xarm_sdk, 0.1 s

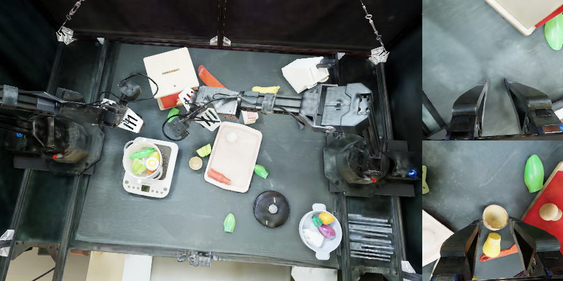R 130 52 37, 12 13 -98, 67 72 18, 39. L 110 274 15, 33 -19 -92, -45 -89 2, 25. Camera -185 -8 854, 27 2 -96, 7 -100 0
right.set_servo_cartesian([129.9, 52.1, 37.5, 169.6, 0.0, 137.0])
right.set_gripper_position(530)
left.set_servo_cartesian([110.1, 274.0, 15.0, 179.0, -22.5, -26.4])
left.set_gripper_position(346)

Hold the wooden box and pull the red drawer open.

right.set_servo_cartesian([125.3, 47.5, 40.8, 170.8, 1.1, 138.1])
right.set_gripper_position(360)
left.set_servo_cartesian([109.9, 274.0, 15.0, 178.9, -22.5, -26.4])
left.set_gripper_position(321)
